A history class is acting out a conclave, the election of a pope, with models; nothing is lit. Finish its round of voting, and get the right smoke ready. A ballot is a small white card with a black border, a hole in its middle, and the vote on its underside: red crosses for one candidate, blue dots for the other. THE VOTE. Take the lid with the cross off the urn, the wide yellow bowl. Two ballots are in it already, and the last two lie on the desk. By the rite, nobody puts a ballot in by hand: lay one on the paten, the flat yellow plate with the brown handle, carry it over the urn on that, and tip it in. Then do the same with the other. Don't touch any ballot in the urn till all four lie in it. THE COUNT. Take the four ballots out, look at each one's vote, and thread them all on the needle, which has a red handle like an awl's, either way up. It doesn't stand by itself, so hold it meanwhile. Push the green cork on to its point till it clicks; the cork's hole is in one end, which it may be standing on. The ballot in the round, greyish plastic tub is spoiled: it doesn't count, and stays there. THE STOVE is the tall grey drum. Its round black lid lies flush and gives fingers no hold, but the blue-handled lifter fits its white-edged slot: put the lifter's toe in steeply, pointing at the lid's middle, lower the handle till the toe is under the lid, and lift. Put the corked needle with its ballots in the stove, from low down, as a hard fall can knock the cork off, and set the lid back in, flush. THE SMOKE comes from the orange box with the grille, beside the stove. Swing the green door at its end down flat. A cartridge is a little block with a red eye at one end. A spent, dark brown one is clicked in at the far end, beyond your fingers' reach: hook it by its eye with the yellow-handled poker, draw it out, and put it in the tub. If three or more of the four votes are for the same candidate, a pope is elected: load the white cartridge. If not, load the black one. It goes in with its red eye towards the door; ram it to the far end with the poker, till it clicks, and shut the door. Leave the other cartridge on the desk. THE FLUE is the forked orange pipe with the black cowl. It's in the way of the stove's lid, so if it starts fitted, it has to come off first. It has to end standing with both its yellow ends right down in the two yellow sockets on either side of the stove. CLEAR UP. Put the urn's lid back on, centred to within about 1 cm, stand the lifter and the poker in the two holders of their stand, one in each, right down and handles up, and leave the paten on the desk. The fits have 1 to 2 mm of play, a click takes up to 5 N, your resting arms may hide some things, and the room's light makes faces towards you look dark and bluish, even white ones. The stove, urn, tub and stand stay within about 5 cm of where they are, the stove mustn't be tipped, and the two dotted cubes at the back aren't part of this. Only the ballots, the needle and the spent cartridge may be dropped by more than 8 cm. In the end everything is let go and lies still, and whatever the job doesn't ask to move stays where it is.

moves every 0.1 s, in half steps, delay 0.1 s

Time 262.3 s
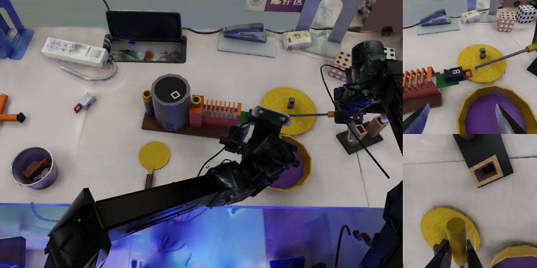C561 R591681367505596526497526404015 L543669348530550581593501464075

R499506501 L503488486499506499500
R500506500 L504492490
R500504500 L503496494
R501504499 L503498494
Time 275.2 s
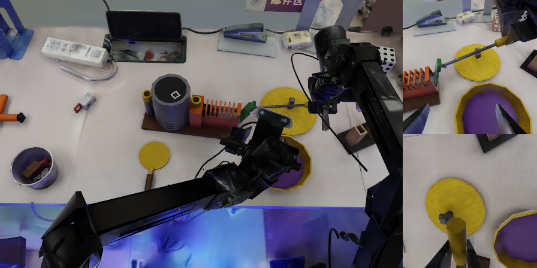C561 R574673369509596525497525403015 L544668346533550580592500462075

R455492505
R469496502
R483498502
R489500503
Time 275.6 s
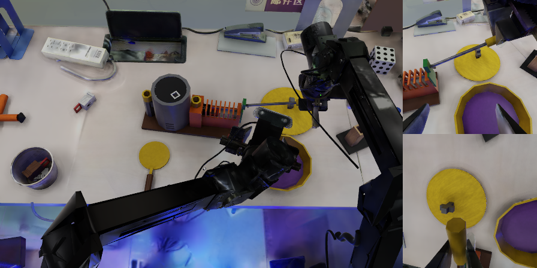C561 R570672370510596525496525403015 L544668346533550580592500462075

R486498503500498506490
R499498501500498506490
R507496499
R514494500
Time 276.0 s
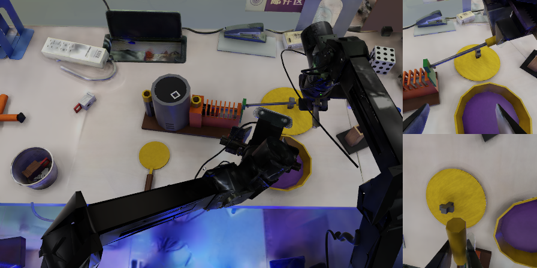C561 R570672370508597524496524403015 L544668346533550580592500462075

R513494499
R513492499
R516490499
R517490500
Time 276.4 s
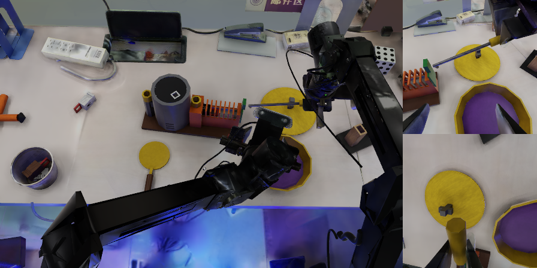C561 R572672369507597524496524403015 L544668346533550580592500462075

R518490499
R514492497
R507494499
R503494500
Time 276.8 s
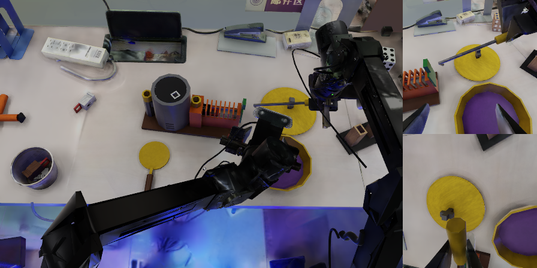C561 R575672369507597524496524403015 L544668346533550580592500462075

R500494500
R501494501
R503494500
R501496499
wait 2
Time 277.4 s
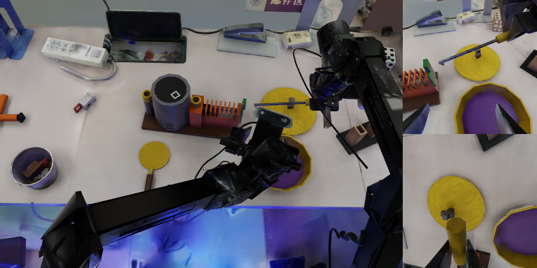C561 R575671369507597525496525403015 L544668346533550580592500462075

hold
hold
R506494500506494494490 L474504505497504506463
R511488500510486490490 L449508510494508511463
R517482500514482486490 L429508516491510517476
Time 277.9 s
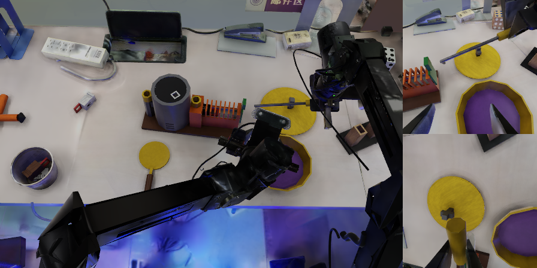C561 R576670369508596527500527404015 L540668346533553578591502460044

R520480500517478483490 L423510515488512520495
R520482500516480485490 L431514509488514520500
R520482503517480483490 L431516506488516520500
R521484505516478482490 L428518506488516520500
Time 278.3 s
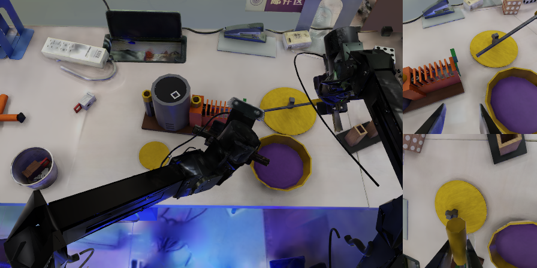C561 R579667368511592537515536408015 L526669349532561572588508454039

R521484505516480482490 L432516507488514520500
R518482505517480483490 L431516509488514520500
R518482505517478483490 L428518506487516521500
R518480505516478485490 L429516507487516521500
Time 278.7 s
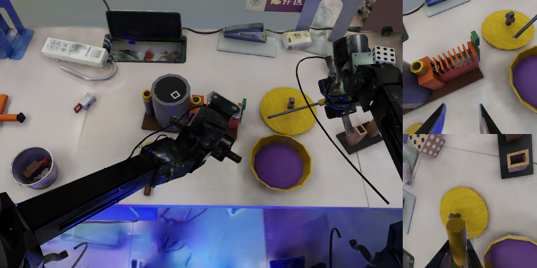C561 R582665367513587547531542414015 L512671351530569565583514446039

R518482505516478482490 L429516507487516521500
R518482505516478482490 L428518506487516521500
R517482506517480483490 L428518506488516520500
R517482506517480483490 L428520506487516518500
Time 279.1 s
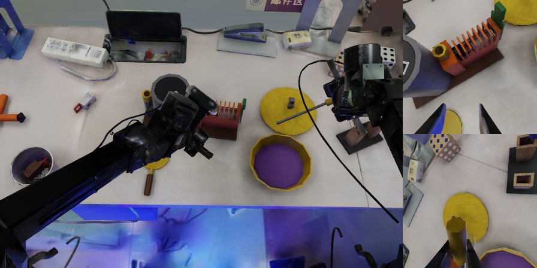C561 R585662367514581557546545423015 L498673353526577558577519439039

R515482505517478483490 L428520506485516520500
R514482506517478486490 L431518506485516520500
R514482506517478486490 L432514507487516518500
R514482506519476485490 L431514509487516518500
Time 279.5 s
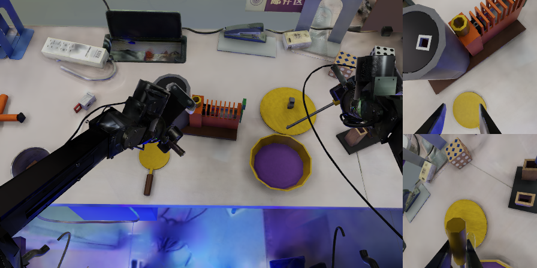C561 R588659366513574566559547434015 L484675355522584550570522432039

R513482504516476485490 L432516507487516518500
R511480506517476483490 L432520507485516520500
R513482504519476485490 L429522507485518520500
R513482504517478486490 L432520507484516518500
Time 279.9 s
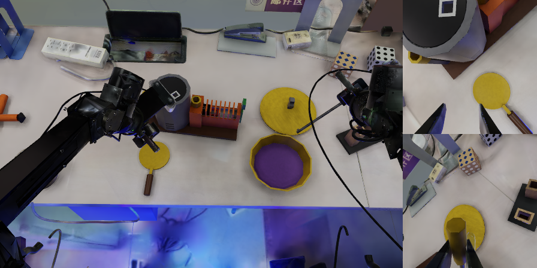C561 R591657366510567574571547448015 L470677358515589543561525425039

R511482506519478485490 L432520507484516518500
R511482506519476485490 L431522506484516518500
R511482506519476485490 L431522506484516518500
R513480504519478485490 L431520509484516518500
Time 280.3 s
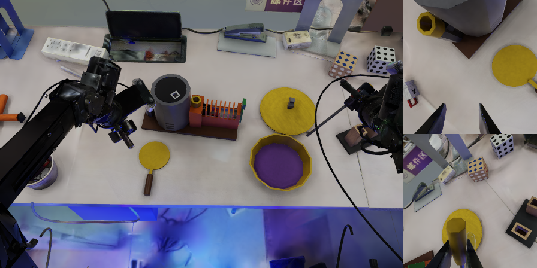C561 R594655365505559580581545462015 L457680360508593535553525419039

R513480504517476483490 L428520508484516518500
R510482504517476483490 L429520507484516518500
R510484504519476485490 L428520506484516518500
R511484503519476485490 L428520508484516518500
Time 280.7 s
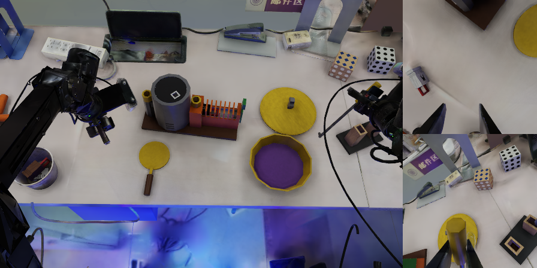C561 R597654365499552585589540477015 L444682363501596527543524413039

R510482504519476485490 L429520507484514518500
R508480503519476485490 L429522507484514518500
R510482502520476483490 L426522507484516518500
R507484502519476485490 L426520507484514518500
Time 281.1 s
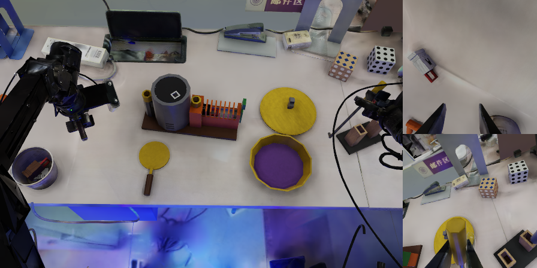C561 R600652364491544589594534493015 L430685366492597521533522408039

R510484502517476483490 L426520507483514517500
R510484502517474483490 L428520508483514517500
R510488502517476483490 L431522506483514517500
R508492500517476483490 L428522506481514518500
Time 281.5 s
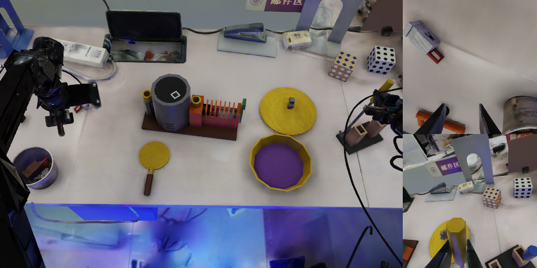C561 R603650364483537591597525508015 L416687369482597514525519405039

R508490500519474485490 L428520508481516518500
R508490500517474486490 L429520507483514517500
R508490500516476485490 L428520506483514517500
R508490500517474483490 L426522507483514517500
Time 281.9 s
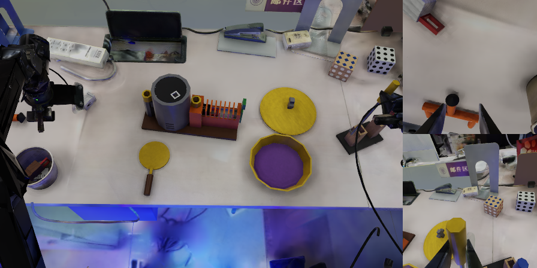C561 R605649363474531591596516522015 L403690372472596509515514402039

R508488500519476485490 L429522507483514517500
R507488499517478486490 L433520506483512517500
R503490500513482488490 L443518505484512515500
R501492501510484490490 L452516502486510511500
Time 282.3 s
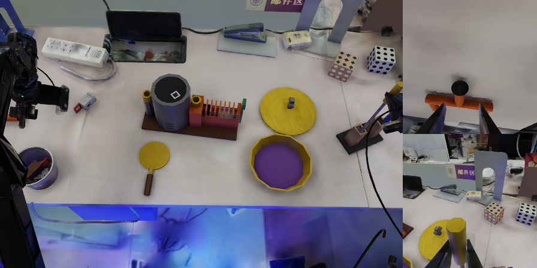C561 R607648362465525590594505535015 L390693375463593505507508401039

R501492501509488495490 L460514499489508508500
R501494501507490496490 L469514497490506507500
R501498501506494497490 L475512497490506507500
R500502503506494497490 L479512501491504505500
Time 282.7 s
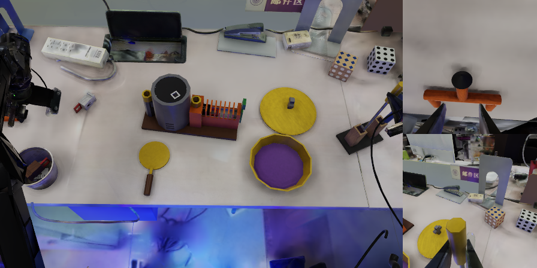C561 R607648362462524589592502539015 L384694376458591503502504400039

R499504501504494499490 L480510500493504504500
R499508501 L482512495491504503500
R499508501 L482510495491502503500
R499508501 L482512495491502503500
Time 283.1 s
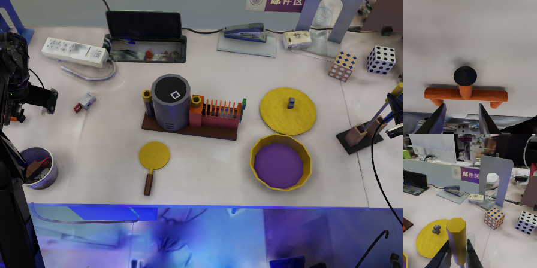C561 R608649362461523589591500540015 L381694377456590503500503400039

R499506501501496499490 L486512494491502503500
L492510491493502501500
L497508491494502500500
L497508491
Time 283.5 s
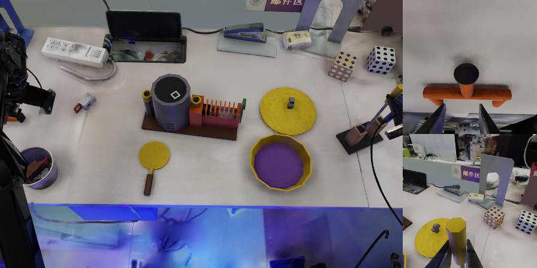C561 R608650362460523589591499541015 L379696377455589501499501400039

L497504494
L497502494
L500502494
L499502496
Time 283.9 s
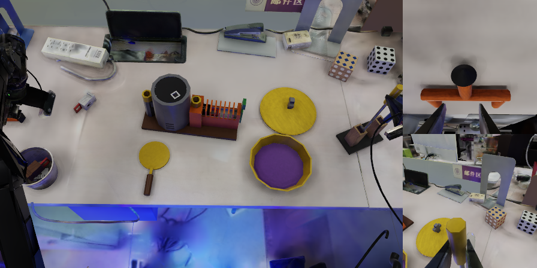C561 R607650362459523588591500542015 L379696377455589501499500400039

hold
hold
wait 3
R500506500 L490516501
R500512500 L483528502
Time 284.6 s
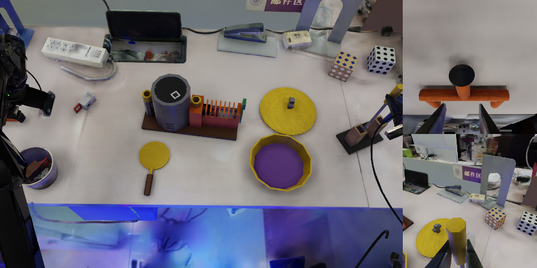C561 R608650362459522588591499542015 L378696376455589500499500400039

R500514500 L483526502
R500514500 L486526503501500501500
R499512499 L489522505
R499512499 L489520505
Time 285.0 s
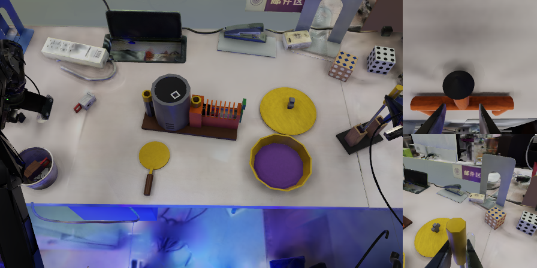C561 R608651362459522589591499542015 L376701376455589500499499400039

R499510499 L489516505
R499510499 L491518503
R499512499 L494518503
R499512499 L494518503
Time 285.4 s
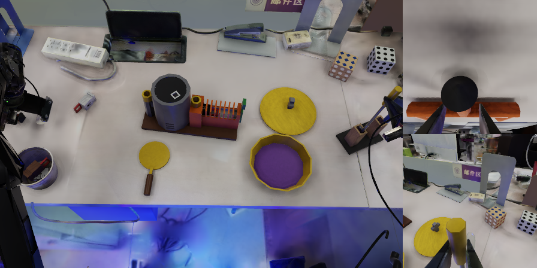C561 R608652362459522589591499542015 L374703377455589500499500400039

R500512500 L493520501
R500510500 L496516501
R499508499 L497510503
R499504499 L500504503
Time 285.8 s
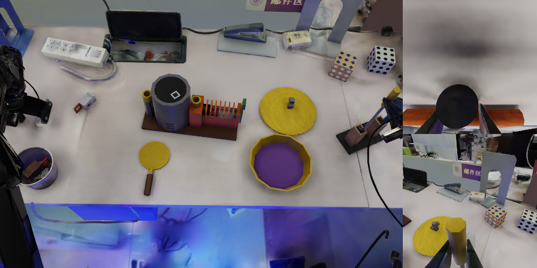C561 R608654363459522589591499542015 L373706376454589500499500400039

R499504499 L500504503
R499504499
R499504499
R499504499
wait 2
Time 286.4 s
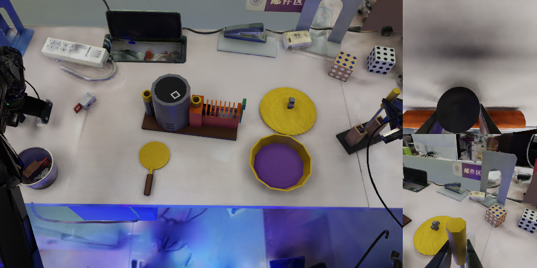C561 R608654362459522588591500542015 L373706377454589500499500400039

hold
hold
R500522500 L500500500500500500461
R500540500 L500500500500500500461
R501534501 L500500500500500500475
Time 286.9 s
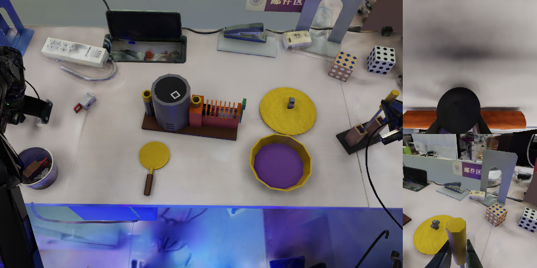C561 R607658362459523588591500542015 L373706377454589500499500400019

R501526501 L500500500500500500482
R501526501 L500500500500500500482
R501530501 L500500500500500500482
R500522503
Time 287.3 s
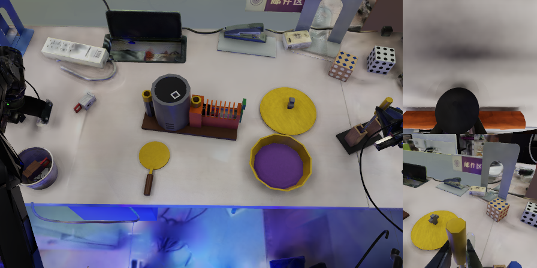C561 R607663362459523588591500542015 L373706377454589500499500400019

R500514503
R500514503
R501518501
R501518501
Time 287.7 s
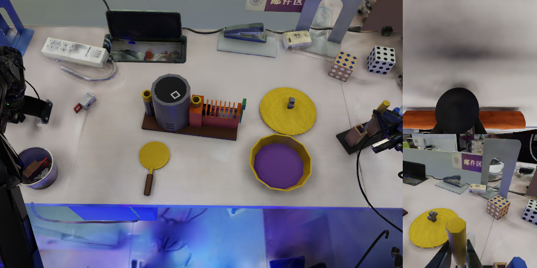C561 R607666362459522588591499542015 L373706377454589500499500400019

R500518503
R500510503
R500504500
R500502500
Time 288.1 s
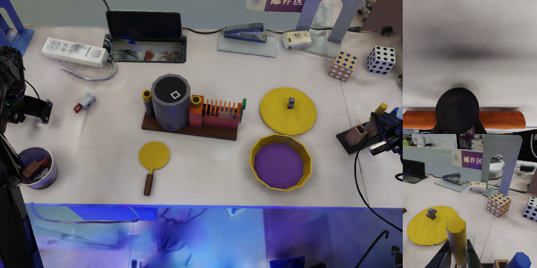C561 R608668362459522588591499542015 L373706377454589500499500400019

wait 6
R499500501500502500520 L503478500
R499500501500502500520 L503454500
R500500500499500501516 L520444498507496502490
L540450495513492502490
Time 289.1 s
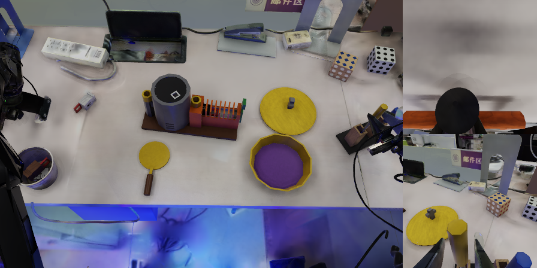C561 R607668362460523589591499541033 L374701377455589501499501400019

R506492486 L559452498520488500490
R512484472 L569448508527486502490
R515482466 L563452508527486502490
R508488465 L562454507527484499490
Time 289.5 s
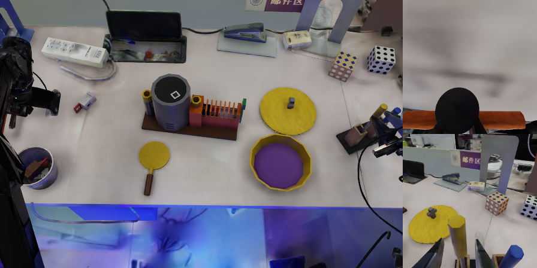C561 R610666359460522589591500541033 L386694377455589509505513401019

R504492463497500500500 L561452503526484498490
R501492466 L559452501526484498490
R484504474492504500500 L562452504526484498490
R466516480489510500500 L565452504526484498490
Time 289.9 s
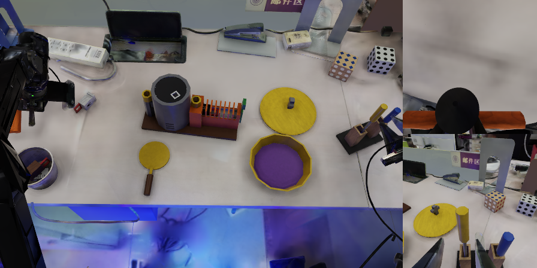C561 R610664353462524589592500539033 L398687378456588517513526404019

R462522484486512500500 L559452501524486496490
R460524502483516500500 L558450500524486496490
R454528516480520500500 L559450501526484495490
R454528522480520500500 L558452503524484496490
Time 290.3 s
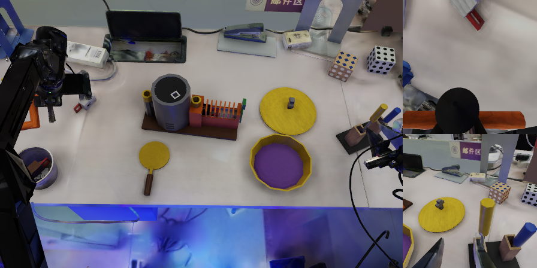C561 R601668353469533589595502532033 L410680378457587526521537410019

R461526523482520498500 L561452500523486495490
R464526526482520498500 L559452498521486493490
R467524526483520500500 L557450498521484493490
R471522528486518500500 L557448498523484492490
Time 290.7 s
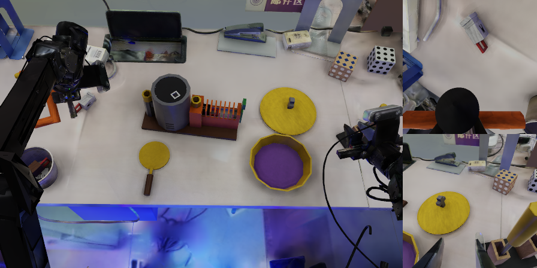C561 R592673357479543587597503522033 L423673379460585534528547416019

R474520528487518498500 L559448498523484492490
R475516526487516498500 L557448498523486492490
R477514525489514500500 L557448498523486492490
R477516525489514500500 L559448498523486489490
